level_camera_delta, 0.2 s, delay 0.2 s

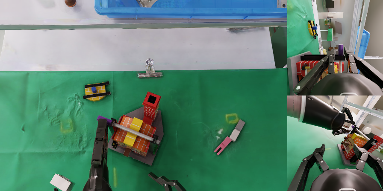R -8 804 38, -79 9 61, 52 -45 73, 83. L -102 762 188, 4 0 100, -1 -100 0, 28. Camera 891, 0 94 33, 100 0 0

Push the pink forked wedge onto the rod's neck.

R500500500500500500501 L497498500501499500502
